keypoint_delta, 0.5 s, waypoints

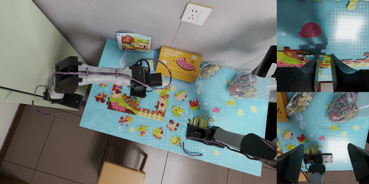R 471 531 164, 12 89 43, 96 0 -27, 86. L 1 802 128, 6 100 1, 97 -5 -22, 21. Camera 832, 0 98 18, 100 0 0

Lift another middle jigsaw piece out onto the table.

R500500500496500501504500499 L403474424487502499498499497
